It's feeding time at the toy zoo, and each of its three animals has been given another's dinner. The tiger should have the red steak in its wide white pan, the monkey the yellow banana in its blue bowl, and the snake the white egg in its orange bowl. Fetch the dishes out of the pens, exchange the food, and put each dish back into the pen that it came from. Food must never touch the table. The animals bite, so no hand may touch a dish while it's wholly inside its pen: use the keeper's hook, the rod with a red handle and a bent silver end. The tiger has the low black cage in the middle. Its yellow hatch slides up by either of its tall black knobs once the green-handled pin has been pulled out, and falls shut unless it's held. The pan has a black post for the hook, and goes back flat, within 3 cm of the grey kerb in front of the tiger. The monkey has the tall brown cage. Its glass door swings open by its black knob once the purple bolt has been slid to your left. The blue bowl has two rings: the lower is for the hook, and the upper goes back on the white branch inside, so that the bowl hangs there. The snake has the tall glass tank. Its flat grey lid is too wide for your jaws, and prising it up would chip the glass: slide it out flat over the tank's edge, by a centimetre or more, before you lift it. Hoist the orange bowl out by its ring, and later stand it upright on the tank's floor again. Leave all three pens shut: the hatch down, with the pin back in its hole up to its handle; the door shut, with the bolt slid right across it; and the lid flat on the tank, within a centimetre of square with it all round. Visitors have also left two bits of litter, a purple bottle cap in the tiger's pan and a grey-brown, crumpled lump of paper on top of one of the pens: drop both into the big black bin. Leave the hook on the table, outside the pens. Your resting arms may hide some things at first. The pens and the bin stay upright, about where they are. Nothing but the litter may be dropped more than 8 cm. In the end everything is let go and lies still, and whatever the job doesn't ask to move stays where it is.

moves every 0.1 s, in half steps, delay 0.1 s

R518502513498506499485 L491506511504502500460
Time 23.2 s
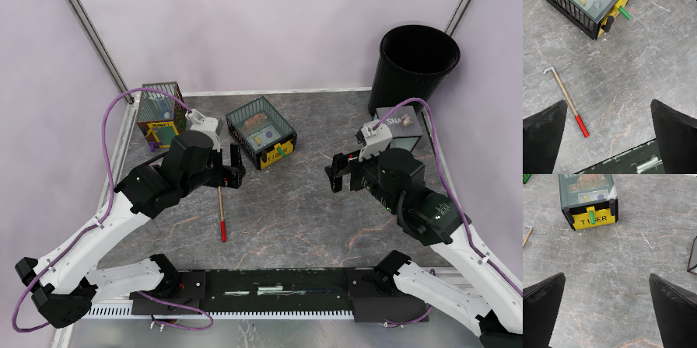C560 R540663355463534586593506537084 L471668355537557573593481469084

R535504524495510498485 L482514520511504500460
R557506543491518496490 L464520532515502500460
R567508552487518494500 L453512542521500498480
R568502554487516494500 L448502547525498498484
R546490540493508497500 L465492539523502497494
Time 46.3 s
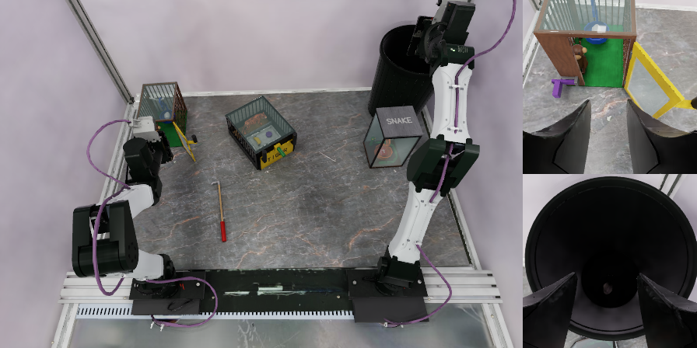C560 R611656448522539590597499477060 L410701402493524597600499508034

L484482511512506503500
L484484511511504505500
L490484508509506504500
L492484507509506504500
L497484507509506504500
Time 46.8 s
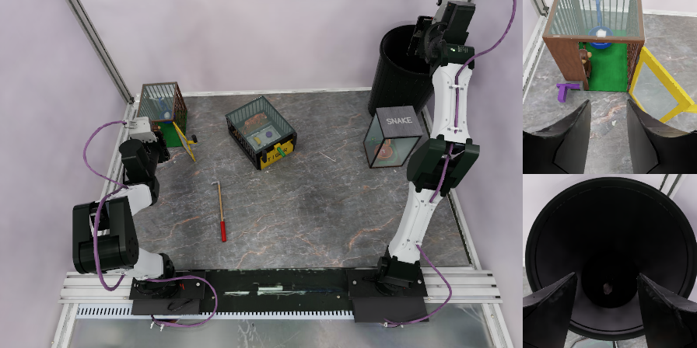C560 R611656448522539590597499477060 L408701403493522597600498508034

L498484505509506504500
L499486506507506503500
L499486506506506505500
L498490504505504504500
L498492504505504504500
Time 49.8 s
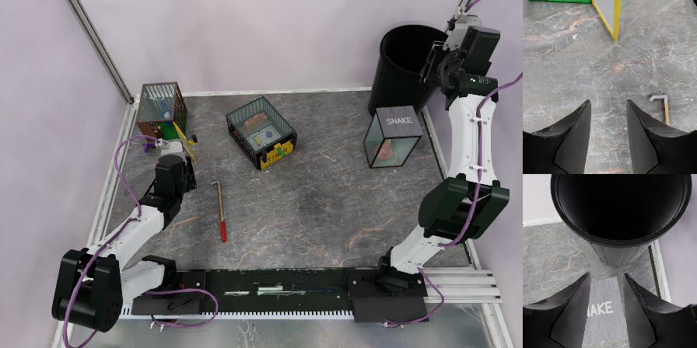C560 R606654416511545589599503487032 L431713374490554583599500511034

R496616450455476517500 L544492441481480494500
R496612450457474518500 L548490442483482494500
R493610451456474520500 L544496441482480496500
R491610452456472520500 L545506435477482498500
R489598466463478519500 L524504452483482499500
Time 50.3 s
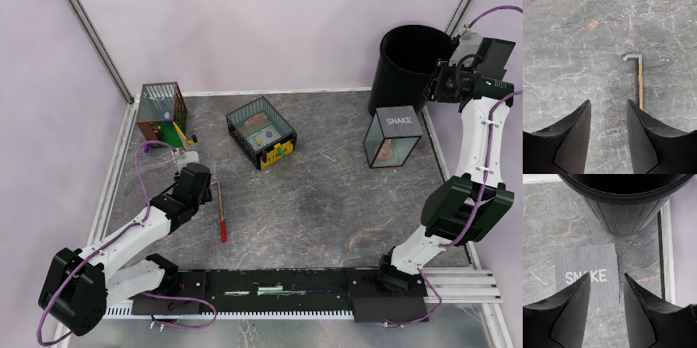C560 R607662407499558582600507496032 L443715364491564576599499513034

R493586477469484515500 L521504457484484502500
R495570487475488513500 L522502461487488501500
R500564491478492510500 L530498463487492501500
R503562493478494510500 L533494466489494500500
R505562494481496509500 L523492473491492500500
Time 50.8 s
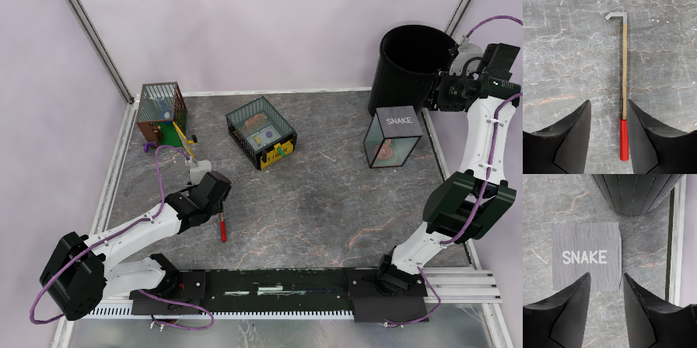C560 R608668403492564576599510502032 L450719355491573567599499514034

R502560495481496509500 L518490480496494500500
R501556498483496510500 L508488488497494501500
R499556497483496510500 L506488492499494502500
R496554498483498510500 L507488494
R496554500483498510500 L510490492498498504500
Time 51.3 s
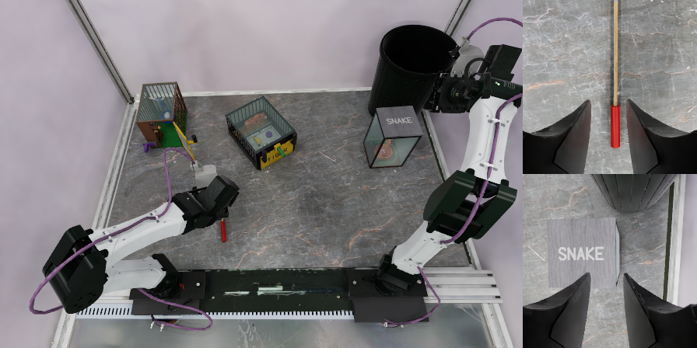C560 R609669403492565575599510502032 L454721351492577564599498514034

R496552500483498510500 L511490494
R496548500485498509500 L511488494500498504500
R496532498489498506500 L511488496
R497510497 L507484499
R497498497 L501480503
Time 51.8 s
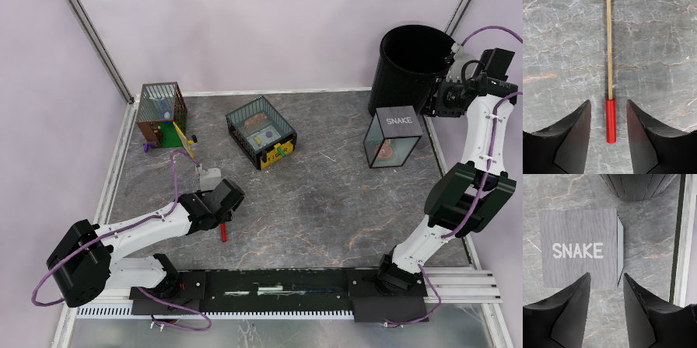C560 R608676403488571569599514502032 L456723349492578562599500513034

R500496500 L499478506503496503500
R500494500 L498478505
R502494501 L499478506
R502494501 L498482505
R502494501 L495492502
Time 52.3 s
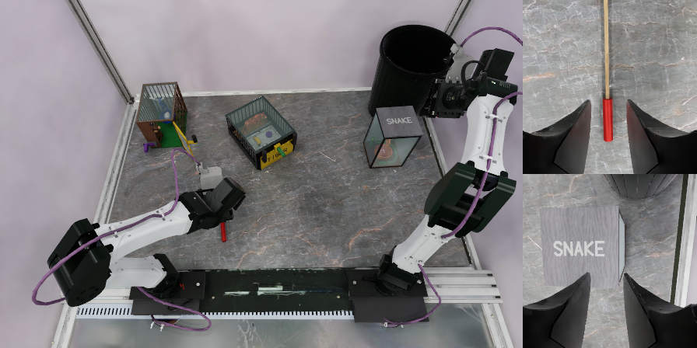C560 R608676402488571569599515502032 L457721350492578562599499514034

R500496500 L494498499
L494500499
hold
hold
hold
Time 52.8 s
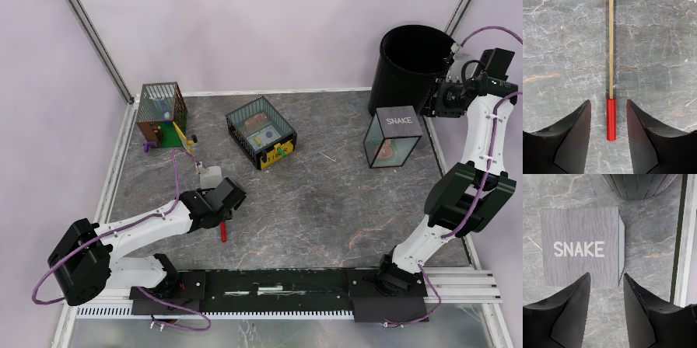C560 R608676403488571570599514502032 L456721349490577562599502515034

hold
R500514509 L500522491
R501530518503500499500 L497546481
R497542527 L497566472
R491552531502498501500 L493580466
R489550530 L495572472
R490540528 L499550482
R490546526 L503536493504496495500
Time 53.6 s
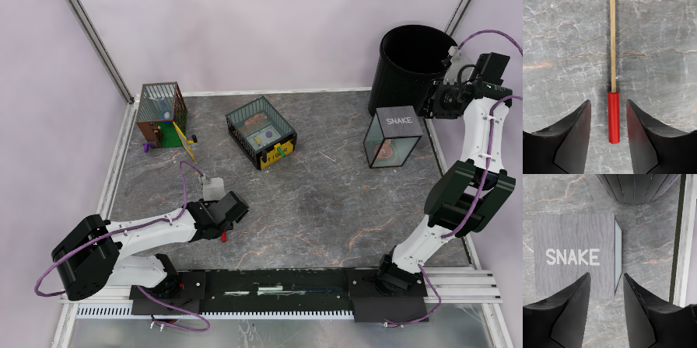C560 R609679405489569572599513503032 L456731345490578562599503513034

R492550523 L503526497504496495500
R494554519 L501526498
R493554516494500504500 L497528497
R493550516495500502500 L495526496501500498500
R492548514494500504500 L491528491499500502500
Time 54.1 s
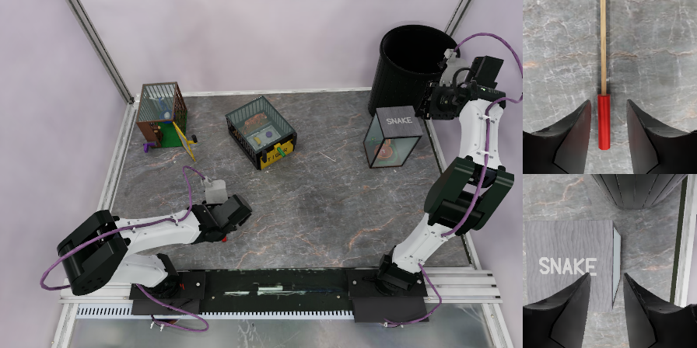C560 R609683408488568572599513504032 L458732346491577564599499514034

R491550511494500504500 L487526490
R490546508492500503500 L487524490
R487540505492500503500 L485522489
R488534503492500503500 L485520489
R488530501494500504500 L485520489
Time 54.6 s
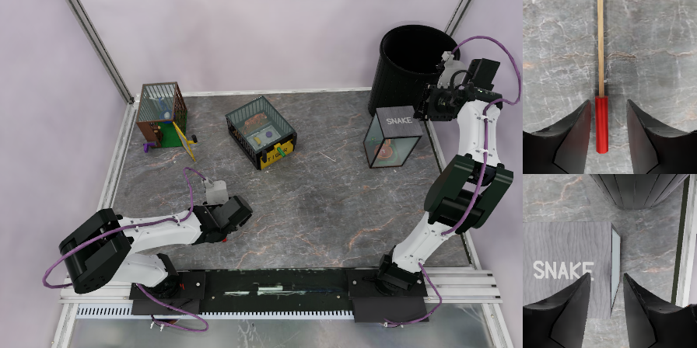C560 R609685408488569572599513504032 L459733346492576564599499514034

R488532501494500504500 L485520489
R488532501494500504500 L487518490
R490530502494500504500 L494510495
R490528502494500504500
R490526502495500502500
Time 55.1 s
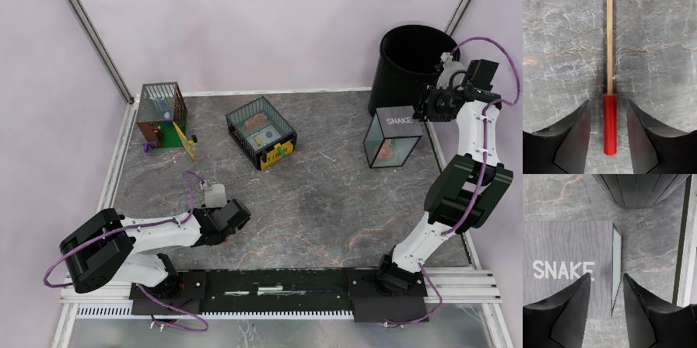C560 R608687408488569571599513504032 L457736344491577563599500514034

R492520503
R497514501
R502504501
R504498500
R504498500
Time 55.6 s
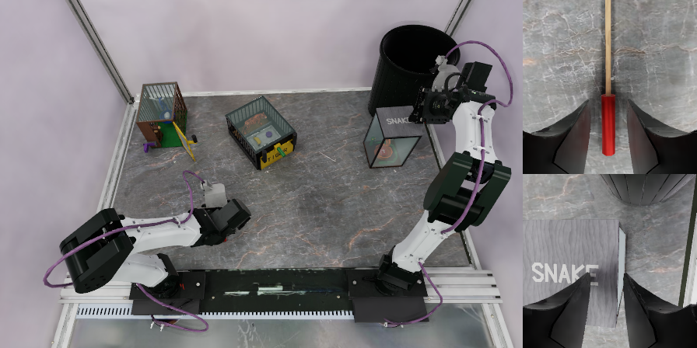C560 R607690409486571570599515505032 L457736344491577564599500514034

R503498499
R503498499
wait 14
L500504500
L500506500
L500510500
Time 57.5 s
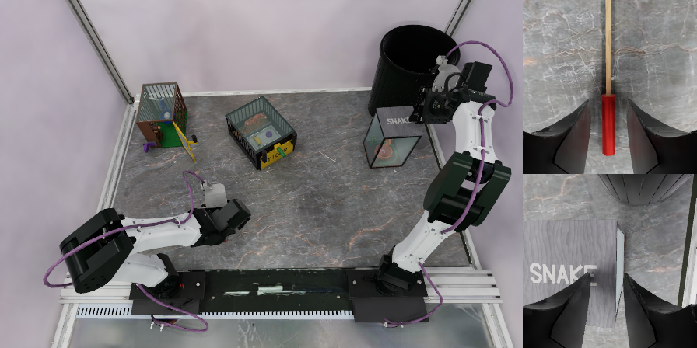C560 R607690409487571570599514504032 L457736344491577563599500514034

L502508501
R493498501 L502506501500500500466
R486498502500496500500 L501506498498500499466
R472498505500492500500 L500506496497502501478
R459500508500490500500 L498506495497502501487
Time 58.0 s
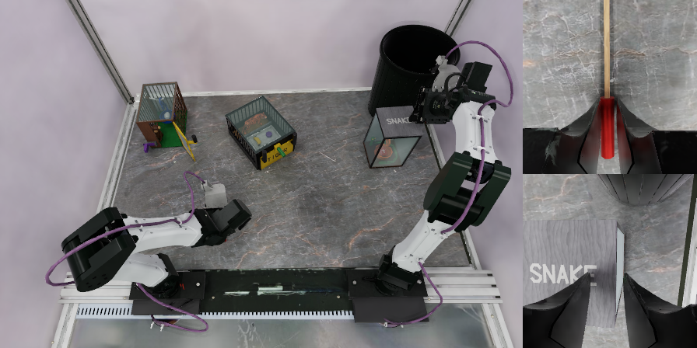C560 R607690409487571570599514504032 L457736345490576564599500515013

R449498510500488500500 L498506495497502501487
R447498511500486500500 L498506495497500501487
R455498508500488500500 L498506495
R464496508500490500500 L498506495
R476498505 L498506495
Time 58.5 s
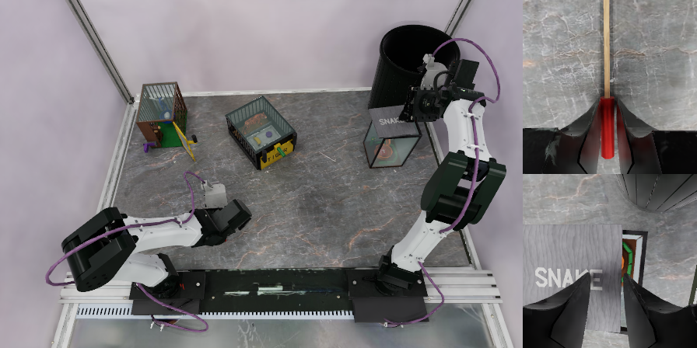C560 R599690411482571568598514511032 L457736345490576564599500515013

R486498502 L498506495
R493476492 L498506495
R493454481497496503500 L498506495
R488440473499498502500 L498506495
R484432471 L498506495
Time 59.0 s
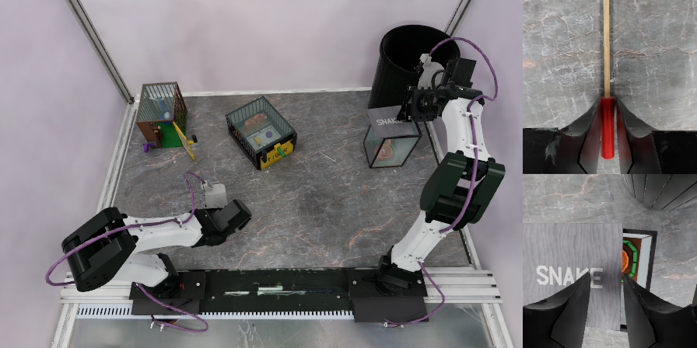C560 R598688410481572567598515512032 L457736345490576564599500515013

R477442468 L498506495
R479446469 L498506495
R483448475 L498506495
R483452479 L498506495
R483458484 L498506495
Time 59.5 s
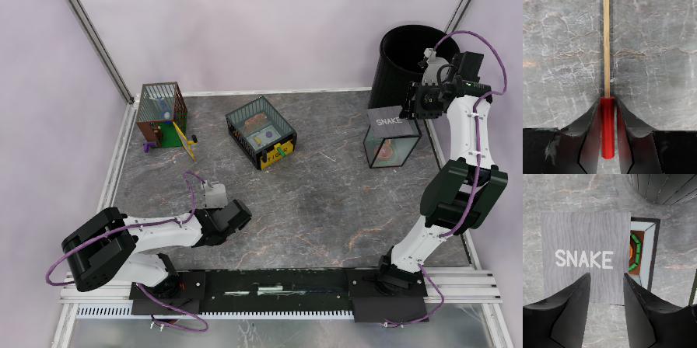C560 R596681405481572567598515512032 L457736345490576564599500515013

R482466486 L498506495
R480470487 L498506495
R477472483 L498506495
R478476481 L498506495
R481484483 L498506495
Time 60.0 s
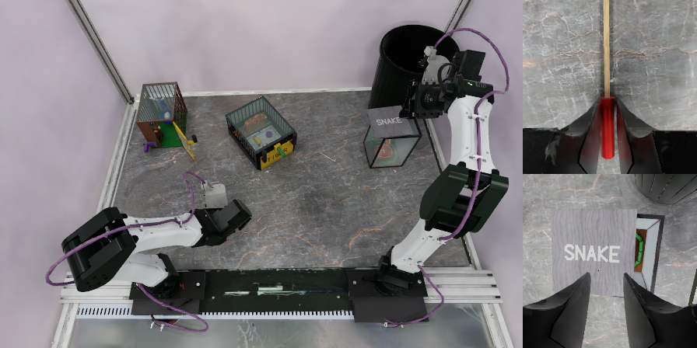C560 R594678404481571568598514513032 L457736345490576564599500515013

R486492487 L498506495
R489498491 L498506495
R490500493 L498506495
R490500493 L498506495
R490498493 L498506495
R492498494 L498506495
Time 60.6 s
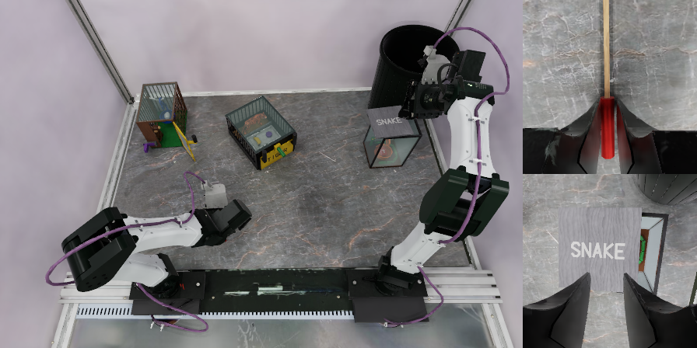C560 R593677403481571568598514513032 L457736345490576564599500515013

R496496494 L498506495
R498496495 L498506495
L498506495
L498506495
R500504500 L498506495
